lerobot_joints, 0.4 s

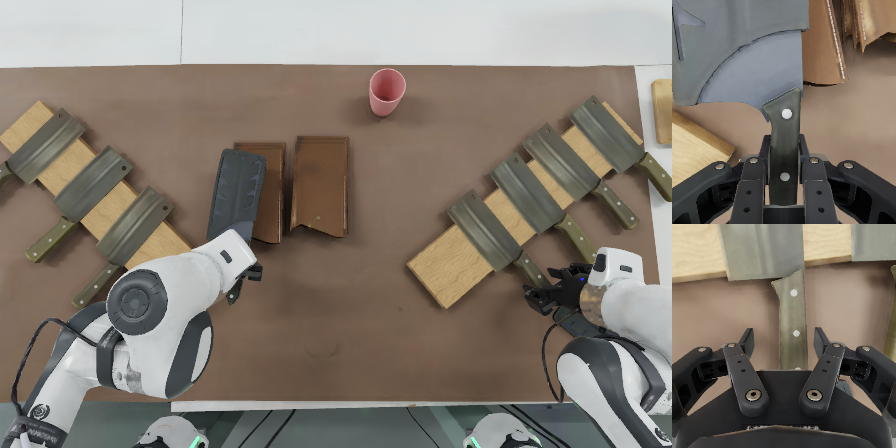R joints 11 -23 -21 -159 -4 146 -36, 404 -443 59, 15 9 -98, 53 -85 0, 64. L joints 21 -19 -51 -139 -22 135 -3, 446 188 109, 13 -7 -99, -15 -99 5, 24. Camera 436 -8 860, 12 0 -99, -1 -100 0
{"right_j1.pos": 11.1, "right_j2.pos": -23.2, "right_j3.pos": -21.1, "right_j4.pos": -159.3, "right_j5.pos": -4.2, "right_j6.pos": 145.9, "right_j7.pos": -35.8, "right_grip.pos": 73, "left_j1.pos": 20.8, "left_j2.pos": -18.6, "left_j3.pos": -51.1, "left_j4.pos": -139.4, "left_j5.pos": -21.8, "left_j6.pos": 135.4, "left_j7.pos": -3.2, "left_grip.pos": 27}

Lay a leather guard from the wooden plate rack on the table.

{"right_j1.pos": 11.7, "right_j2.pos": -19.1, "right_j3.pos": -20.4, "right_j4.pos": -154.3, "right_j5.pos": -3.9, "right_j6.pos": 142.4, "right_j7.pos": -36.2, "right_grip.pos": 72, "left_j1.pos": 13.9, "left_j2.pos": -30.0, "left_j3.pos": -39.0, "left_j4.pos": -149.5, "left_j5.pos": -27.1, "left_j6.pos": 133.4, "left_j7.pos": 13.8, "left_grip.pos": 0}
